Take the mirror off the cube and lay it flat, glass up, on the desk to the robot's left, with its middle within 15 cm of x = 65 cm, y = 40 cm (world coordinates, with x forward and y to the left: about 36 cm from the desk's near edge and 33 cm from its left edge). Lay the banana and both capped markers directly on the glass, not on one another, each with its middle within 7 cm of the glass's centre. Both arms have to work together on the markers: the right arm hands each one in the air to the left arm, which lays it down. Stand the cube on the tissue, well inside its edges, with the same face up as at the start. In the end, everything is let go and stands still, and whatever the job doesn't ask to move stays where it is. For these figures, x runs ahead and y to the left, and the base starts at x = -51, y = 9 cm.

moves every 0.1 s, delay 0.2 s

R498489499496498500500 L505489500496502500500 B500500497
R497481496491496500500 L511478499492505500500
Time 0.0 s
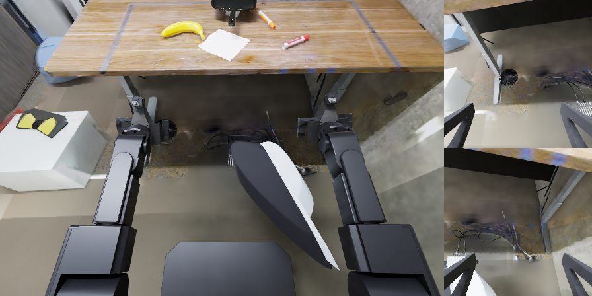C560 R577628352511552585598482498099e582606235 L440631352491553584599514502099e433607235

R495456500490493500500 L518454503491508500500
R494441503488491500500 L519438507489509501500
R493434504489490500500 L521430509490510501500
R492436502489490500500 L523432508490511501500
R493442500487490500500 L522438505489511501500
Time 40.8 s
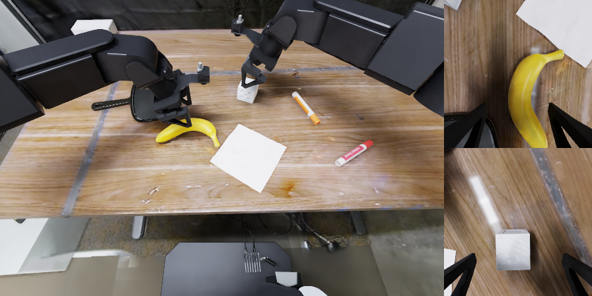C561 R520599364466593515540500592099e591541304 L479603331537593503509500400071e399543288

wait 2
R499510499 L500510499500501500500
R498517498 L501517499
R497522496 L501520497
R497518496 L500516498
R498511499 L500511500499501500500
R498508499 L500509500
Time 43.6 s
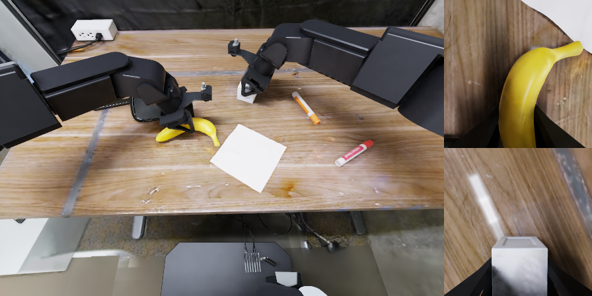C561 R518611362466593515539500592048e589545303 L479615330536593501508498400033e401547287

R500476481 L482474516503483499490
R501479477501499503490 L475486515502481500490
R499484476501499503490 L478492512501482499490
R496489474 L481497511500481499490
R496494472 L480500509499481499490
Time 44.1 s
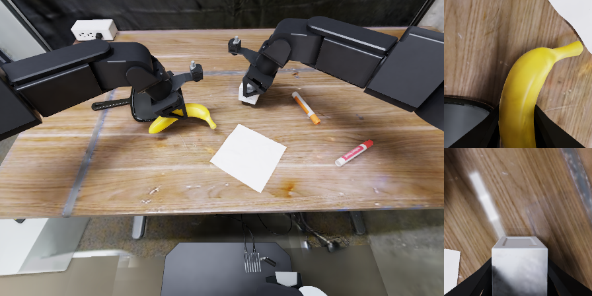C561 R519605355468593516540498592048e595545301 L473606337534593513534501406033e396545284

R498494473 L479499509499482499490
R500493474e516511487 L478498511500481499490
R500492474e515511487 L478498511500481499490e492508488
R499493474 L479498510499481499490e494509489
R500493475 L480499511500481499490
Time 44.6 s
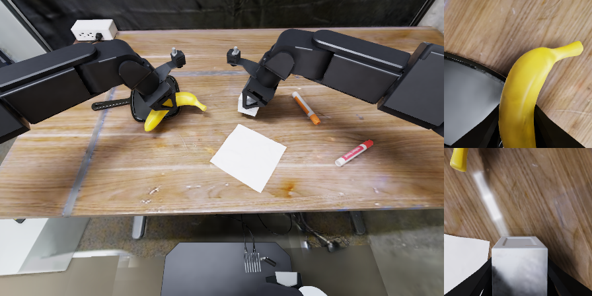C561 R517605342467593514539500592048e601549297 L463606343528593524564500423033e393546280

R501492476 L479497512501481500490
R501493476 L478497511500481500490
R501494475 L477499511500481500490
R501494475 L477499512500481499490
R501494474 L478500513500481500490
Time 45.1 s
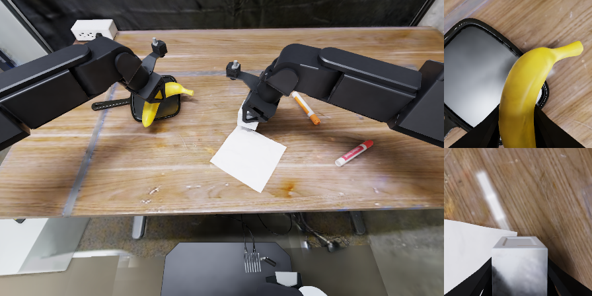C561 R517605331466593514539500592048e605552292 L454606350519593532587500450033e392549278

R501494474 L478500514500481500490
R501495474 L478500514501481500490
R501497474 L481501514500481500490
R501498474 L483501513500481499490
R502504475 L482504515500481499490e509512504
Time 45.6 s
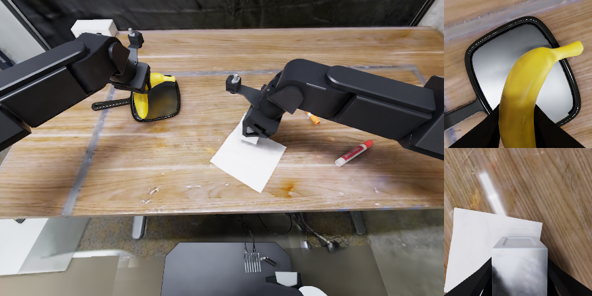C561 R516604319466593515539500592048e608555289 L442605356506593536598500482033e393551278

R502507477 L482506513500483500490
R503507484e505499497 L488509508499488499490
R503506491e504496499 L493511504500494500490
R504505496 L495511503500496500490
R503502500 L497513501
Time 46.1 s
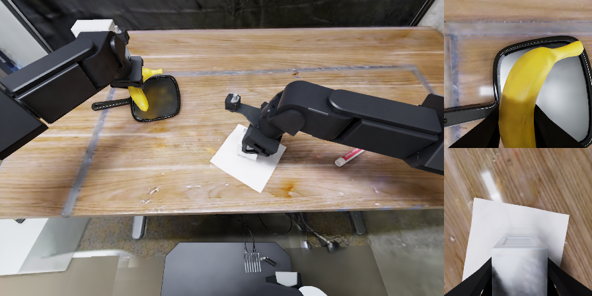C561 R516609310466593513538501592048e609558286 L436607361498593537600500506033e396554280

R504503501 L498511501500498500490
R504504502 L497509501
R504504502 L497509501500498500490
R505506501 L497509502
R504506500 L499508501
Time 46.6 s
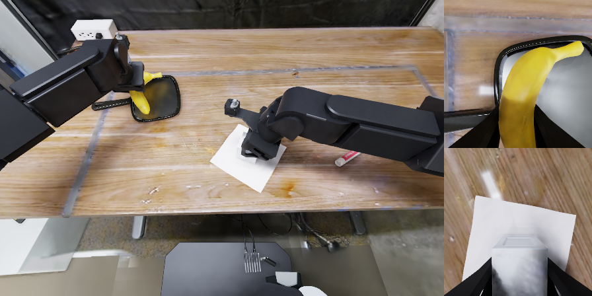C561 R516610311465593515538500593048e609558286 L435612361497593537600500508033e397556280

R504504500 L499505500
R504502501 L499502500
R505502501
R505502501
R504502501
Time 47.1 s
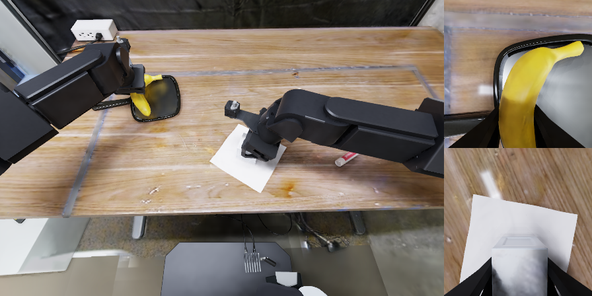C561 R516611310465592515538500593048e609558286 L435613361496593537600500509033e398557280

R504502501
R503502501
R503502500
R503501500
R502501500
R502501500
R502501500
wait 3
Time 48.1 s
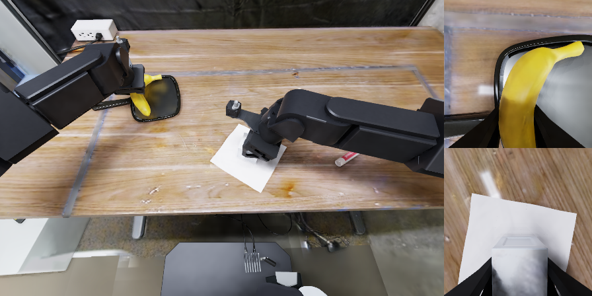C561 R516611311465592515538500592048e610558286 L435613361496593537600500509033e398557280

R501501500500500500529 L500500500500499500522
R501501500500500500529 L500500500500499500522
R500501500500500500526 L500501500500500500520
R495497499501499501506
R493495499
R494496499
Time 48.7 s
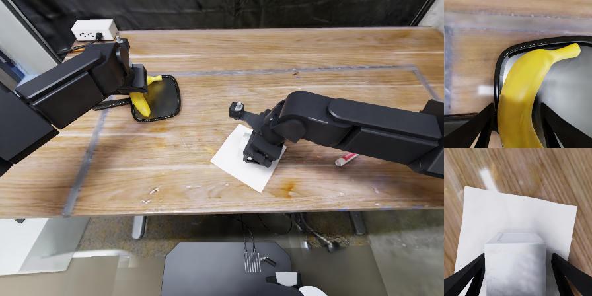C561 R518612311467593515539499592075e610558285 L435613361496593537600500510053e398557280

R494496500
R495481500 L500499500
R497467499 L500498500
R497456500 L500496501
R498466505502499502500 L500496501
R512476503501494502500 L500493501
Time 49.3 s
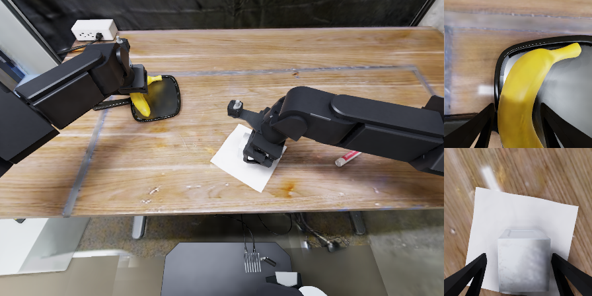C561 R518605309467593513538500592075e611555286 L435614361496593537600500510053e398557280

R527481502500491500500 L500490501
R531483510502497499500 L500490501
R530487510502496500500e524472489 L500487503
R529492503500490501500e523474487 L501484503
R543497508501491498500 L501483504
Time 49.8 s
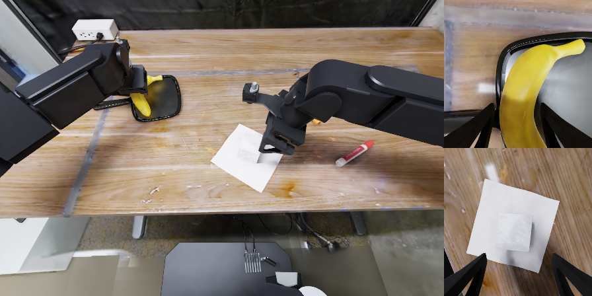C561 R524596309463592509524501597075e619546283 L435613360496594535599500510053e398557280

R546501511500493498500 L500483503
R543501509500492498500 L498484503
R542499509500491499500 L497483503
R543499509500492499500 L496483502
R544500510500493498500 L496483502
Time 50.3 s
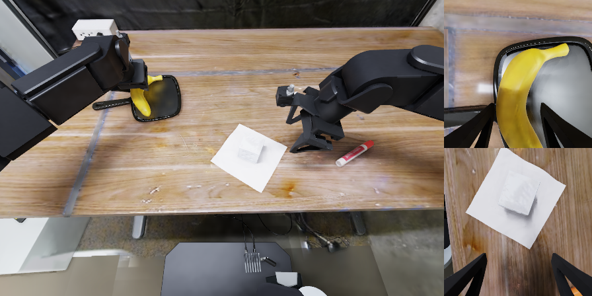C561 R542596309463593500500500600075e628537276 L436609361497594535600499510053e398556280

R543500510501492498500 L496483502
R543500510501492498500 L496484502
R543499510501493498500 L496483502
R543498511501493498500 L497484502
R542496511502492499500e507500488 L497484502
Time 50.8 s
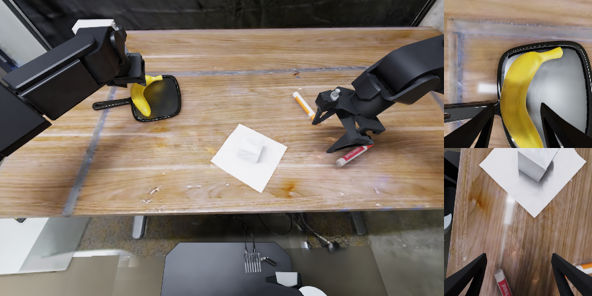C561 R560597309465593491478501598075e633532271 L436605361497594535599499510053e397554281

R542494513502492500500e507502488 L497484502
R540496511501493501500 L497484501
R541501507500493499500 L496484501
R524499506 L497488501e495485502
R519498505501498501500 L496488502e495485502
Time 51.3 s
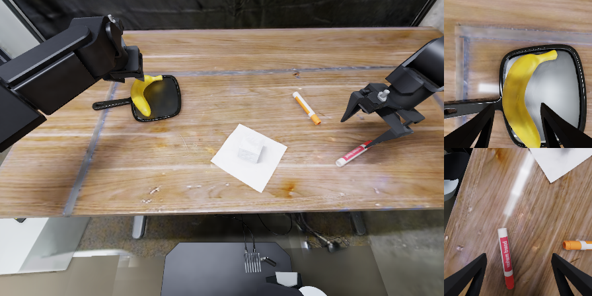C561 R579597311470594485457501590075e635532267 L436600361497593536599499510053e396551281

R521502502500495502500 L497488500
R522497500501494500500 L497488501
R512497500502496499500 L497490501
R503504495e501485501 L496490501
R503506498500499501500e500483503 L496491501
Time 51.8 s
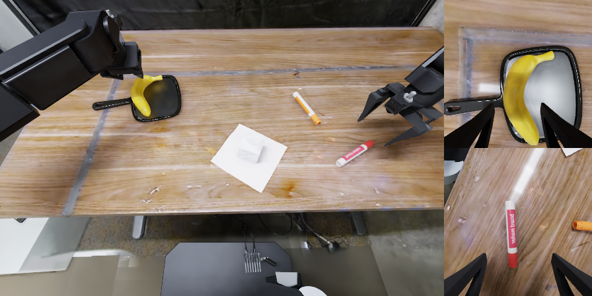C561 R588598313471594483451500587075e636529266 L436598361497593536600499510053e395548282

R509506497 L496491501e496488501
R509507500501500498500 L497490501e496487502
R506507499 L496490500
R505507498500500500500e499489503 L497492500
R506507499e498487504 L497494499
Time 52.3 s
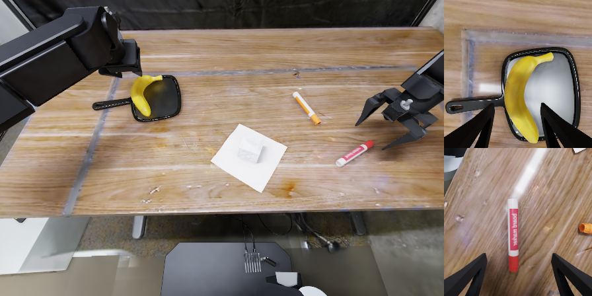C561 R589602313470594484450499586075e636525267 L436596362497593536599499510053e395546283

R508503499 L497493500
R506499502 L497493500
R506499501 L497494500
R505498501 L497495500
R505498501 L497495500
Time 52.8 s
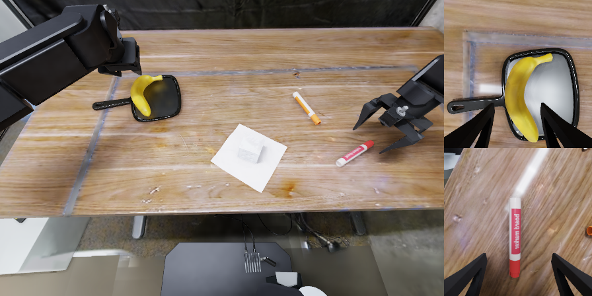C561 R589605312470594482448500586075e635523268 L436596362497593536600499510053e395545282

R505498501 L498495500
R505498501 L500497500
R503499501
hold
hold
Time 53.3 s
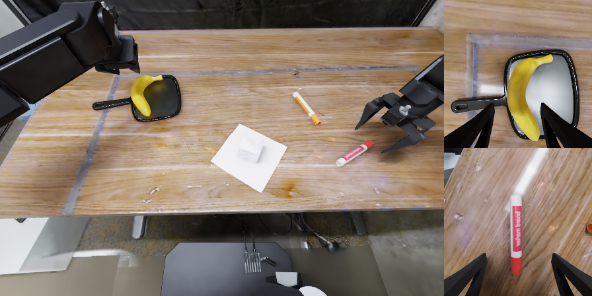C561 R590604312470594483449499586075e636523268 L435594362496593537600500510053e394545282

hold
R500509500500499500481
R500516500500500500481
R501520498499500499490
R499519497
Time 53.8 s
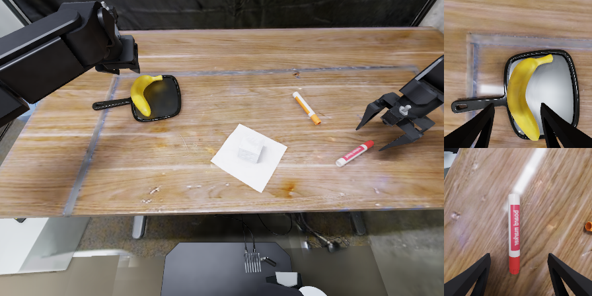C561 R591605314470594485450498586054e636523268 L435594362496593537600500510053e394545282

R498517497e494502509
R495514498e494501510
R494511497
R494506503
R494508501
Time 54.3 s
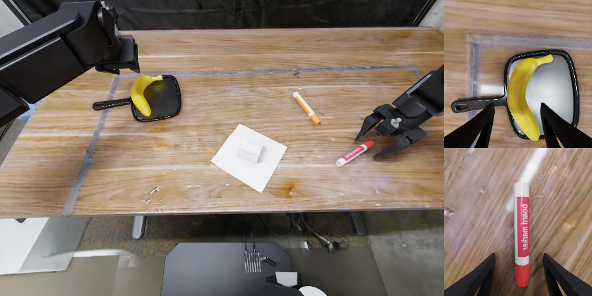C561 R592613312471594484450500587055e635524269 L435594362496593537600500510053e394545282

R494510499
R495507500
R495506498
R495506498
R495505498
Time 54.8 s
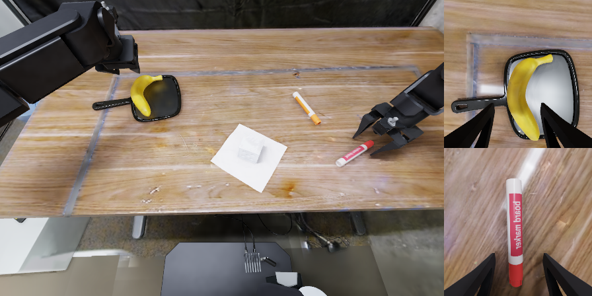C561 R592613314470594485451498587055e634525270 L435594362496593537600500510053e394545282

R495505497
R495505497
R496504498
R498502499
hold
hold
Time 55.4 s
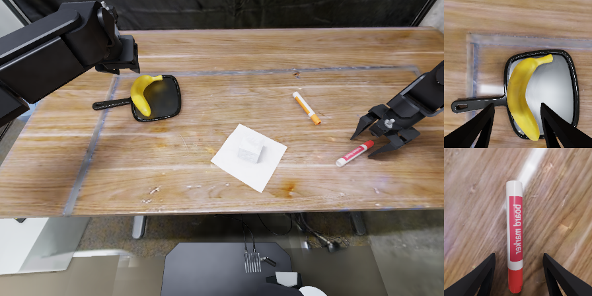C561 R591614313470594484450499586055e634525271 L435594362496593537600500510053e394545282

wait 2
R499502500499500500460
R499503500499500500460
R500503501500501500460
R502501501500501500480
R502501500500501500483
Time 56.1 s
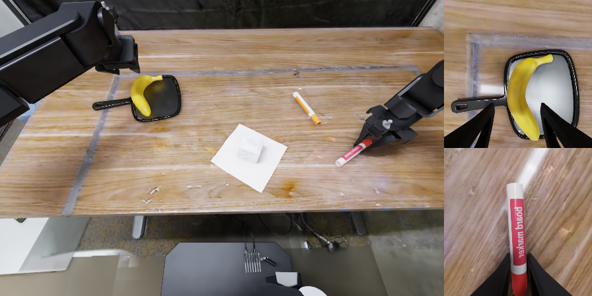C561 R590615313470594483449499586017e633526271 L435594362496593537600500510053e394545282

R502501500500501500483
R501487500500502500483 L506498498501501498500
R499474501499503501490 L512496496502501495500
R488464506498508506490 L519493493504503493500
R479459513498513509490 L523492491504503491500
R487473514500509506490 L516498492502502494500
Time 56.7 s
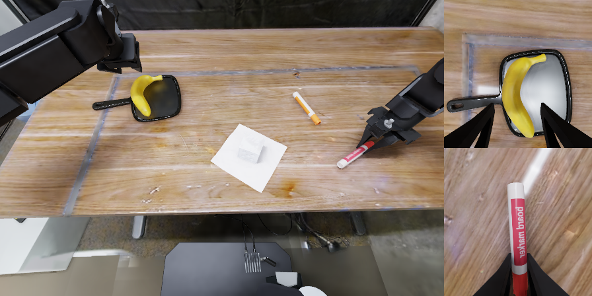C561 R588610310467592479454504589017e634525271 L439591361502592540600495508053e394545282

R489482515500510506490e498489503 L517497493503503494500
R482482513497514508490e497488505 L521494492504503492500
R480482512495515508490 L527493489504504490500
R479487512495515509490 L527493489504504490500
R478488510495515509490 L528492490505504490500
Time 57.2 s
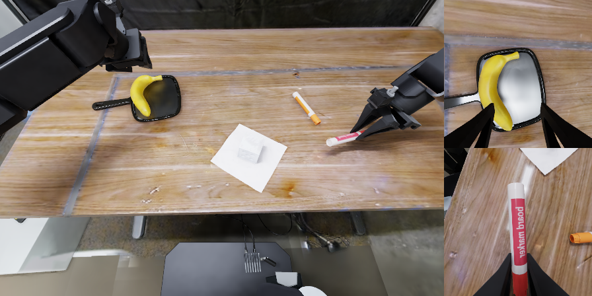C561 R577600315449584483475505597017e634522271 L449588357516588545598481502053e393549279

R477486510494515509490 L529492490505504490500
R478485510494514508490 L529492489504504490500
R477486510495514508490 L532492489504505490500
R475485508495514509490 L534492489504505489500
R473484504494513510490 L533492489504505489500
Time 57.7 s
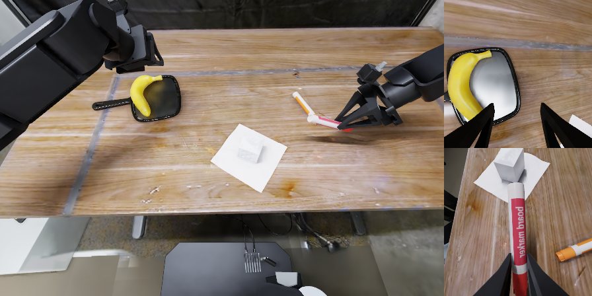C561 R566596320432573491503515599017e633521273 L460582354531580552594467495053e393554276

R473484503495512510490 L531492490505505490500
R473484503495513510490 L531491490505505490500
R472484501494513511490 L531492489504505489500
R473485499493512511490 L532491489504505489500
R473488498493513511490 L531492489504504489500
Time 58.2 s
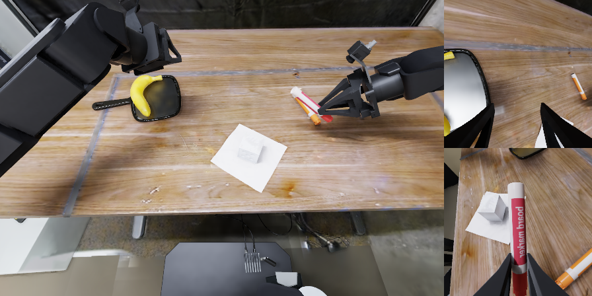C561 R553589325420559506527527593017e632522273 L473577350547569555587453485053e396561275

R473488499493513510490 L531491489504504489500
R471485497493512511490 L531491488504504489500
R471483499494513512490e501510498 L530491489504504489500e518525496
R470482499494512512490e500512499 L530491489504505489500
R468480500494512513490 L529491490504504489500
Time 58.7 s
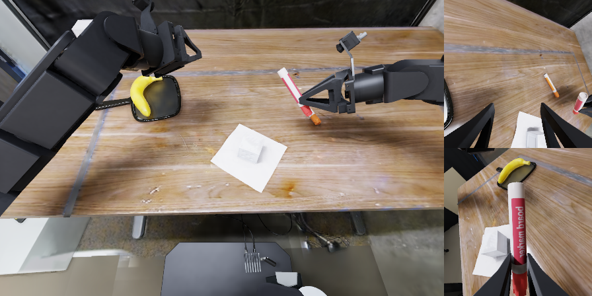C561 R542585329415547523546544578017e632524274 L486572345561555557577441475053e401570274

R466478501495512512490 L527491490504503490500
R465478499495512512490 L528490489504504490500
R464478498495511513490 L530491488504505489500
R465479499495511513490 L529491490504504489500
R466479498495510511490 L527495492503503491500
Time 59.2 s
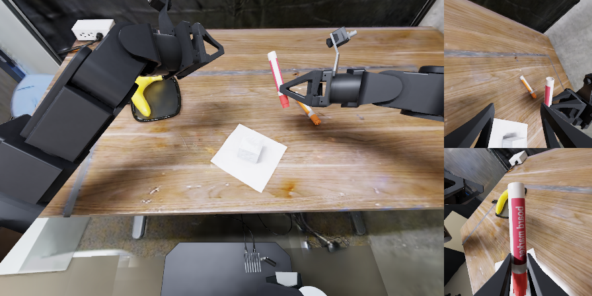C561 R531580332417535543555561557017e630529276 L499566341572539557565433464053e409578273

R469479495496507509490 L524497494502502493500
R473479495498505508490e491515507 L520500495501502494500e519516496
R482485496500502506490e495514502 L513502496500501496500e514513496
R485487494500501505490 L509506500
R488487497 L507505503500500499500
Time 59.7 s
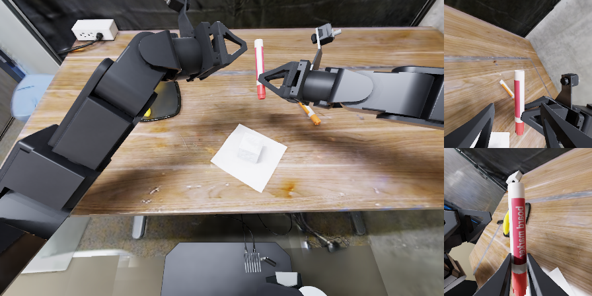C561 R519575333421529553555571544017e625534281 L509564338579528554555428458053e415583272

R485483496500499503490 L510505503
R486484496500499503490e496509502 L510507503
R488484497501500503490e497511500 L509506502499499499500
R488485496502500504490 L508505502
R488488494501499502490 L508506503
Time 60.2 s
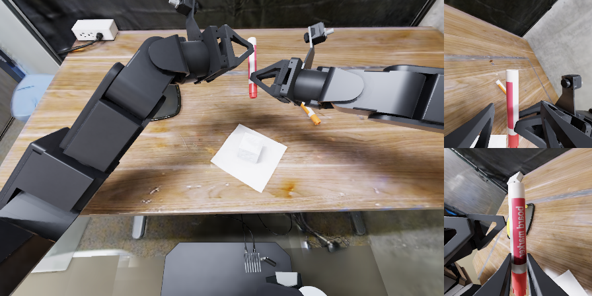C561 R516573333422529556556572541017e623538282 L511564338579527555554428457053e418585272

R490487496 L508506503499500499500
R492487497502499503490e498506500 L506505502
R494488498501499503490e500505499 L504504501
R496491498 L503504501
R497492498 L503504501
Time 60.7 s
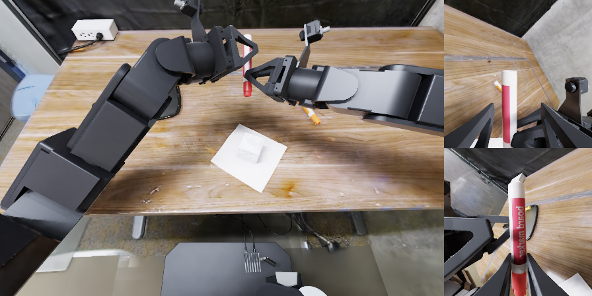C561 R513572332422528556555573541017e622540282 L513565339580527554554427457053e420585273

R497491498 L503504501
R497491498 L502504501
R497493498 L501504500
R498495499 L500503500
R499497500
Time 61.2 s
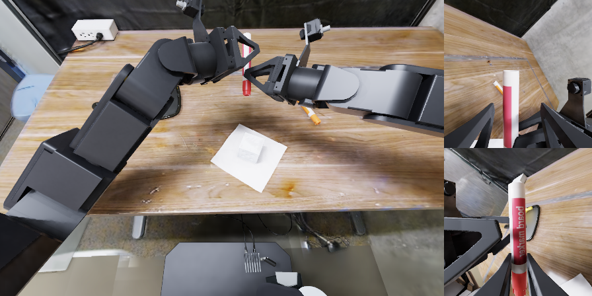C561 R513571331421527555554573541017e622541282 L514565339580527554553427458053e420586273

hold
hold
hold
L500500500500500500460
L500500500500500500460
L500500500500500500460
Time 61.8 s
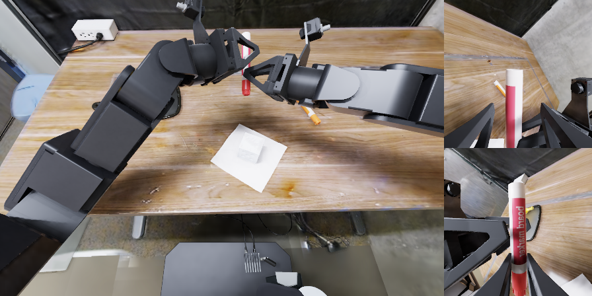C561 R512571331421527555554573541017e622541282 L514566339580527554553427458040e420586273

L501498498501501499481
L501499499500500500483
L501499499500500500483
L501498499500501500483
L501498499
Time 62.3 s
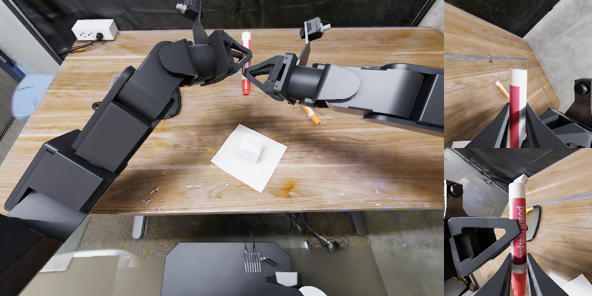C561 R512570331421527555554573541017e622541282 L513566340579527555554427459017e420586272

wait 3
R500500500500500500523
R500500500500500500523
R500500500500500500520
hold
hold
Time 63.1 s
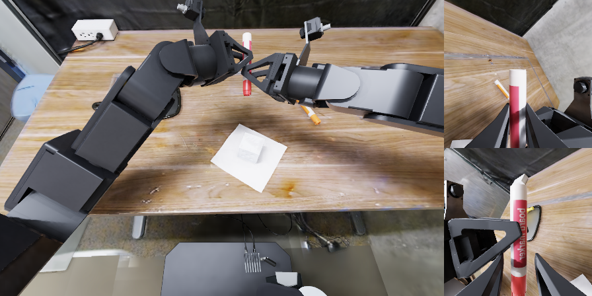C561 R512570331421527555554573542038e622541282 L514566339579527554554426458017e420586273

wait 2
R505498498 L492504503499498503490
R511496497500500499500 L486508506497497505490
R521498498499500495500 L477513509495495509490
R531501502498501491500 L467517513494493512490
R533504508498501488500e516490484 L464516514494493513490
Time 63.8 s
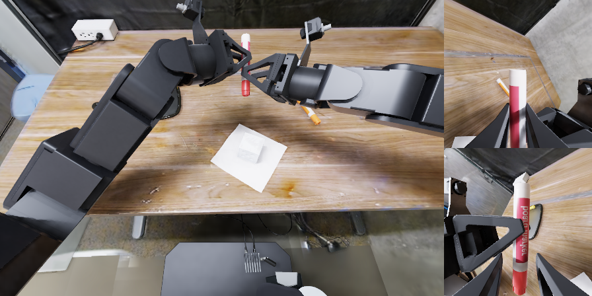C561 R514570329420529553554573542038e624540281 L511569340577534554558427464017e419584274

R530510507497501486500e512494487 L466516514494493513490
R527508510498502487500 L467517514494493513490
R528512510497501486500 L465518514493493513490
R530511513498501485500 L463520516493493514490
R533514515497502485500 L463520516493492514490
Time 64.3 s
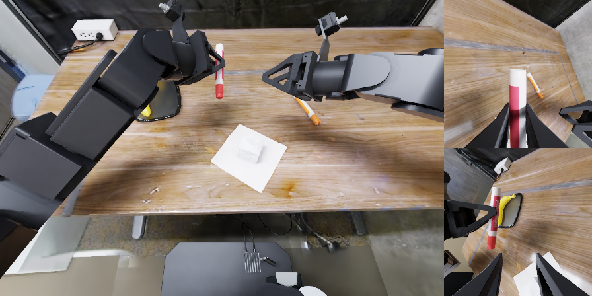C561 R525574331427549549568562539038e628535277 L497576344562556555575438478017e411576277

R533516514497502484500 L463519516493492514490e490484505
R534516515497503484500e503492498 L464519515493493513490
R532514514497502485500e502493498 L463520515492492512490
R531514514497502486500 L461520515492491514490
R533512515498503485500 L460519516493492514490
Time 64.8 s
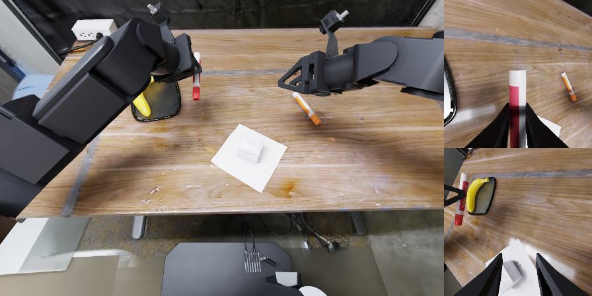C561 R537582334442569543581545538038e629529277 L482585350543574552589454492017e407568280

R533514514497503484500 L462518515493493513490
R532515513497502484500 L459520515492491514490
R530514513497501485500 L459519515492491514490
R528514513497501485500 L461519515493492513490
R527514513497501485500 L459519514493491513490
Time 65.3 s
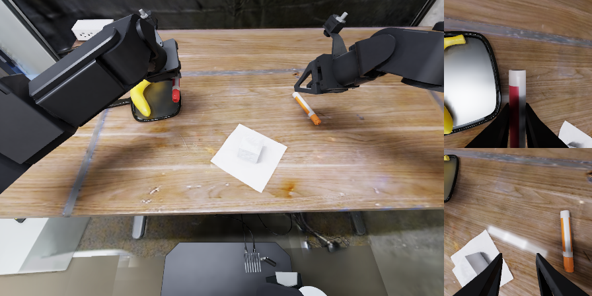C561 R550588339462584539590525535038e628524279 L468593355520587544597475506017e404559284

R526515512497501486500 L459522513493491513490
R526516512497501486500 L461522513493492513490
R518510508498501491500 L473515508495494508490
R513510508499501494500e497504504 L481517507497496505490
R513512507499501493500e497506503 L485519505498497504490
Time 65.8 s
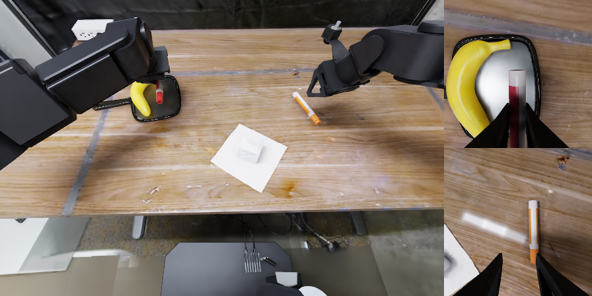C561 R560595342480592533593507535038e625522282 L453602360499594535598495518017e405554288

R513514507499502494500 L483523504498496505490
R507511503499501497500 L491516502498497503490
R507511501 L497517498
R507513500 L499516499
R506515500 L498518498
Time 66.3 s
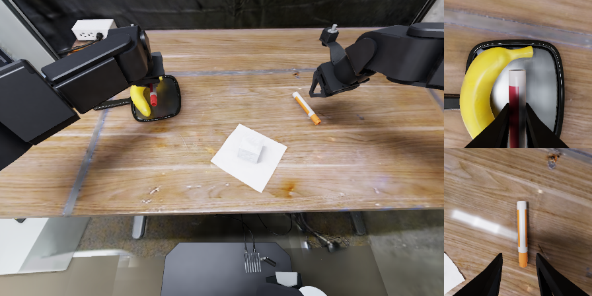C561 R563597345486593533593502536038e624523284 L449607362494594534598499521017e406554289

R506513500499501498500 L498517498
R505511501 L498514498
R504511501 L498513498
R505512500 L498513499
R505511500 L498512499
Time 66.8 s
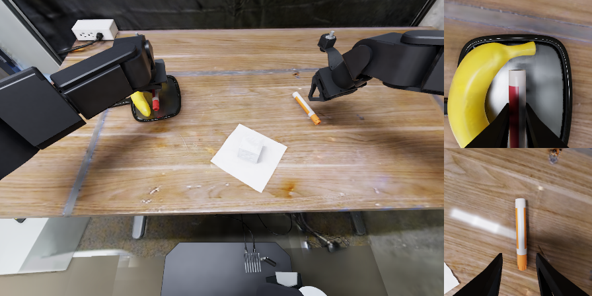C561 R563601345486593533593501535038e623524284 L449612361493594534598500521017e407556288

R505508500 L498510499
R504506501 L498507499
R504505500 L498505499
R504505500 L498505499
R505505500 L498505499
